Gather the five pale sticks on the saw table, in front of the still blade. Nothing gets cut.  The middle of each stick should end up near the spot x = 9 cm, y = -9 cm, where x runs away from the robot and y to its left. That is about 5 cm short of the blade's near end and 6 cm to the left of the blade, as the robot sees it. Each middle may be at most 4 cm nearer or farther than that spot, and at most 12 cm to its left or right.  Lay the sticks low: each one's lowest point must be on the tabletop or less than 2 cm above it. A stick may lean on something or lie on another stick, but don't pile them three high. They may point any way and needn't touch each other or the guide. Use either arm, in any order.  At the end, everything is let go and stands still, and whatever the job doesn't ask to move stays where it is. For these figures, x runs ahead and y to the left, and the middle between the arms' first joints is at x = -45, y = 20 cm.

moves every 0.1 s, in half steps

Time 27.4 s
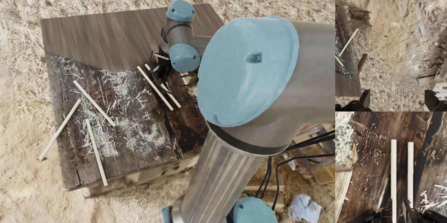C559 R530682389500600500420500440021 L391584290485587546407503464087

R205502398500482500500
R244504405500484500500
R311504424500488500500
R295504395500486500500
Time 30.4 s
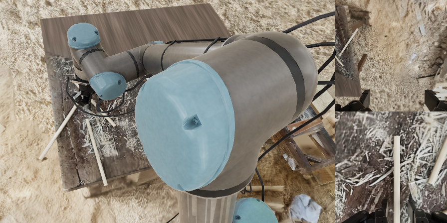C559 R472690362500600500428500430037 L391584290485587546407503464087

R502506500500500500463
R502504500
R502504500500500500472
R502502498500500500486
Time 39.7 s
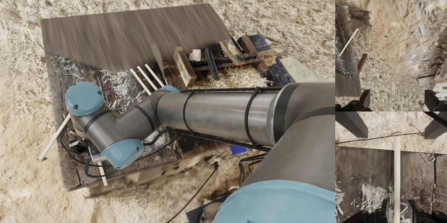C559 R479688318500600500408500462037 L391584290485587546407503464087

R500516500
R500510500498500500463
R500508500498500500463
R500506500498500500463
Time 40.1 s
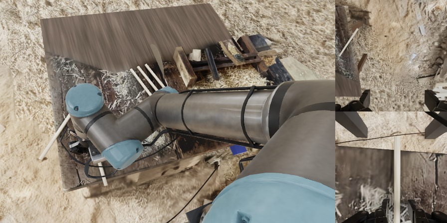C559 R479690318500600500408500462037 L391584290485587546407503464087

hold
R500502500500500500472
R500502500500500500486
R500492500500500500489
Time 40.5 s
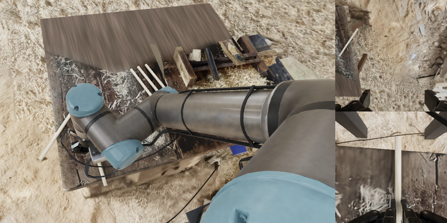C559 R479690318500600500408500462011 L391584290485587546407503464087

R500480500500500500489
R500466500500500500489
R500452502
R498452502
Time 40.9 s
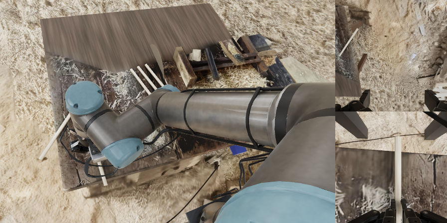C559 R480688318500600500408500462011 L391584290485587546407503464087

R498456502
R498466502
R498474502
R498482502
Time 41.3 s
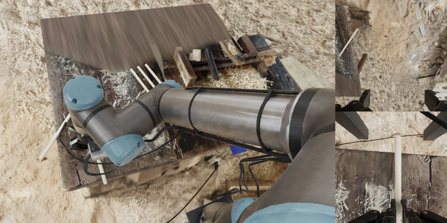C559 R480683318500600500408500462011 L391584290485587546407503464087

R498488502
R500492502
R500496502
hold
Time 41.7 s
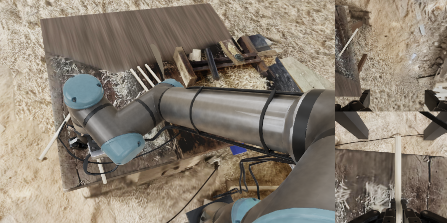C559 R480682318500600500408500462011 L391584290485587546407503464087

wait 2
R501498510
R507500539500496500490
R518500580500490500490
R537502627500486500490
R558506669500480500490
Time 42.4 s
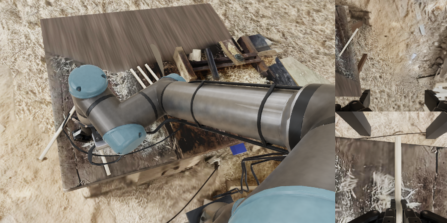C559 R481682324500600500409500459011 L391584290485587546407503464087

R581506703500478500490
R606508724500474500490
R627510730500474500490
R603510676500480500490
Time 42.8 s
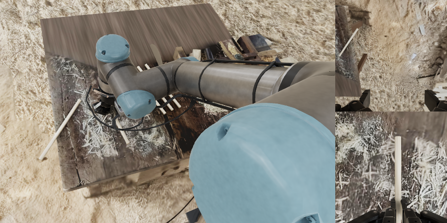C559 R493682352500600500414500450011 L391584290485587546407503464087

R612510665500480498490
R613510649498482498490
R610510634498484498490
R594510607498486500490
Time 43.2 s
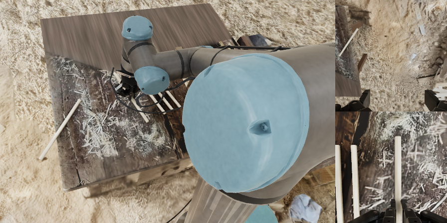C559 R506683370500600500418500443011 L391584290485587546407503464087

R567508571500492500490
R541506541
R520504522
R509502511
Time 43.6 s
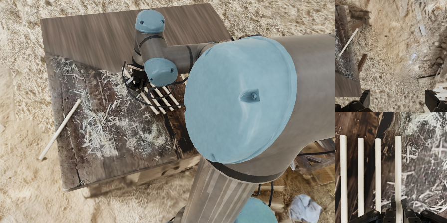C559 R512684377500600500419500441011 L391584290485587546407503464087

R504502504
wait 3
R500514500
R500524500
R500532500
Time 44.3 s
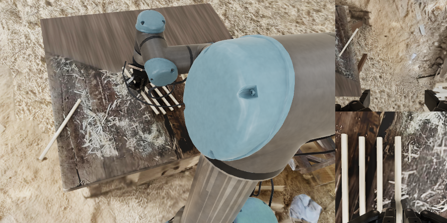C559 R512685378500600500419500441011 L391584290485587546407503464087

R500532498
R500530498
R500528498
R500522498
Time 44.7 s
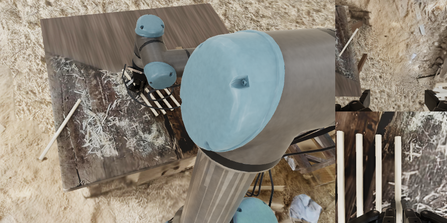C559 R512688378500600500419500441011 L391584290485587546407503464087

R500518498
R500512498498500500514
R500508498498500500510
R500506498498500500510
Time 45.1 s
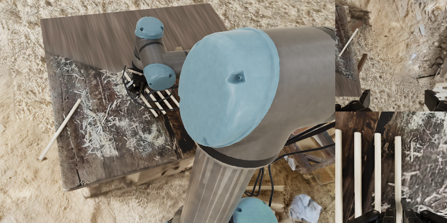C559 R512690378500600500419500441012 L391584290485587546407503464087

R500504498500500500510
R500494498500500500508
R500482500
R500470500
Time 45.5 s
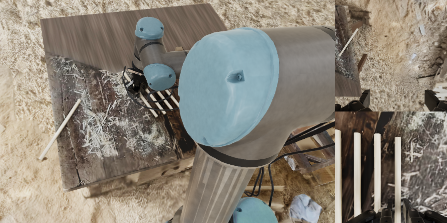C559 R512690377500600500419500441021 L391584290485587546407503464087

R500456500
R500456500
R500458500
R500468500
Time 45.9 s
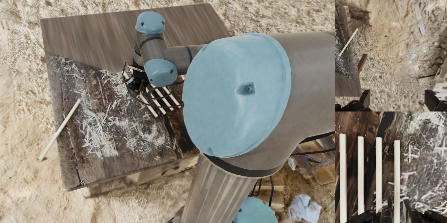C559 R512685377500600499419500441021 L391584290485587546407503464087

R500476502
R500484502
R500488502
R500492500
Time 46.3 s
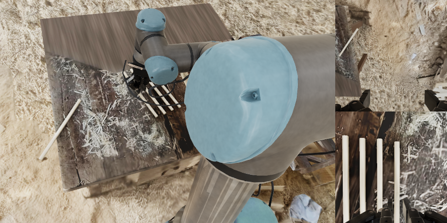C559 R512683377500600499419500441021 L391584290485587546407503464087

R500494500
R500496500
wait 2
R498498500
R490498497500504500500
R477498492500508500500
R461498487500516500500
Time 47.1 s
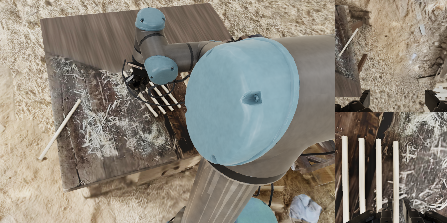C559 R512683377500600500419500442021 L391584290485587546407503464087

R443498480500522500500
R428500473500528500500
R414502466500534500500
R401502459500540500500
